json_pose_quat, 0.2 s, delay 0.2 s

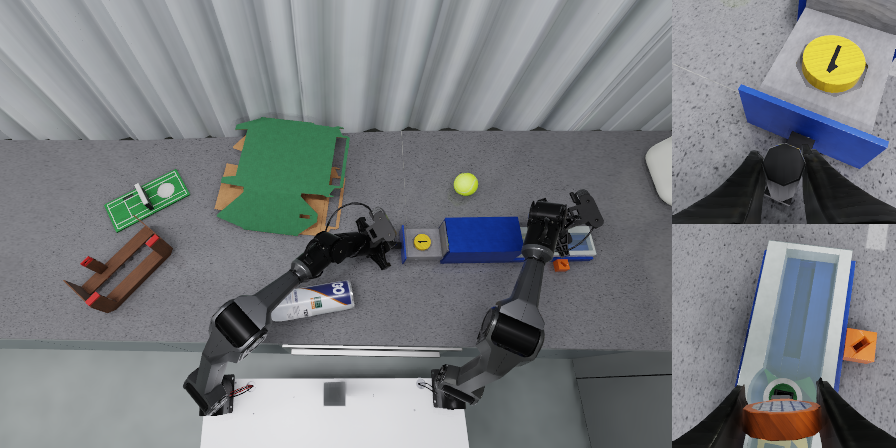R 348 -566 125, 16 -51 -84, -98 -20 -6, 36. L 357 -157 64, 31 -67 -67, -91 -41 -1, 20. Camera -1 -4 1056, 38 -1 -92, -3 -100 0
{"right": {"position": [0.348, -0.566, 0.125], "rotation": [0.153, 0.738, -0.615, 0.233], "gripper": 0.036}, "left": {"position": [0.357, -0.157, 0.064], "rotation": [0.217, 0.767, -0.498, 0.340], "gripper": 0.020}}

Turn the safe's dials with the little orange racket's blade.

{"right": {"position": [0.348, -0.565, 0.132], "rotation": [0.153, 0.735, -0.613, 0.244], "gripper": 0.000}, "left": {"rotation": [0.217, 0.768, -0.498, 0.340], "gripper": 0.000}}
